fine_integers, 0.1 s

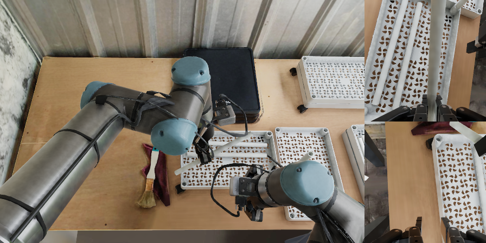R 301 -139 95, 17 13 -98, 98 -13 15, 32. L 397 -30 119, -25 -14 -96, -95 -14 27, 13. Camera 120 52 878, 46 -3 -89, -3 -100 2
30087,-13895,9469,23259,20631,3349,3176,39669,-2988,11924,21797,-18600,-1408,1313

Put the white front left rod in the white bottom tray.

28833,-15474,9968,23605,19965,4530,3186,39797,-4867,10638,22425,-20059,-3274,3
